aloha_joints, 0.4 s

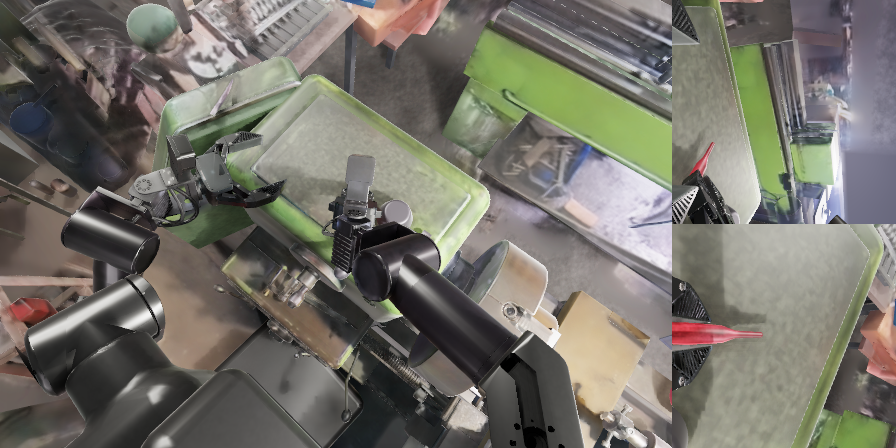R joints 75 -177 -67 -95 -134 12 -45, 466 208 29, 50 39 -77, 62 -78 0, 18. L joints 22 7 51 -160 26 62 -40, 372 341 134, 93 -25 -28, -26 -97 0, 103. Camera 220 16 794, 20 22 -96, 73 -68 0
[0.388, 0.126, 0.898, -2.797, 0.456, 1.078, -0.705, 1.00, 1.302, -3.085, -1.177, -1.655, -2.346, 0.210, -0.791, 0.18]

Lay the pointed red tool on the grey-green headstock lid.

[0.388, 0.126, 0.898, -2.797, 0.456, 1.078, -0.705, 1.00, 1.301, -3.085, -1.179, -1.655, -2.346, 0.206, -0.792, 0.34]
